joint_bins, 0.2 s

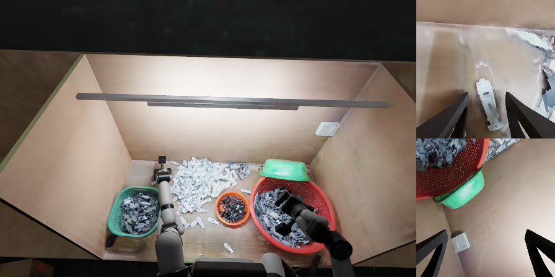R joints 49 67 125 -142 25 -41 -84, 277 -264 418, 77 1 -64, 33 85 41, 89. L joints -17 1 18 -78 -16 57 -20, 614 318 25, 60 5 -80, 7 -100 -1, 42. Camera -91 66 1234, 63 -1 -77, 1 -100 2

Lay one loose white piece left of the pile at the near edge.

128 128 128 128 128 128 128 252 128 128 129 131 128 125 128 116
